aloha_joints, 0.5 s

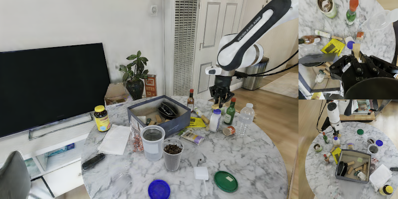R joints -14 11 -4 -133 3 145 -94, 493 -158 187, -1 2 -100, -96 29 1, 25. Camera 247 571 577, 66 -60 -45, -69 -72 -5
[-0.246, 0.189, -0.064, -2.322, 0.059, 2.524, -1.640, 0.28]

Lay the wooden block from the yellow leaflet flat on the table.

[-0.177, 0.113, -0.042, -2.541, 0.037, 2.680, -1.422, 0.00]
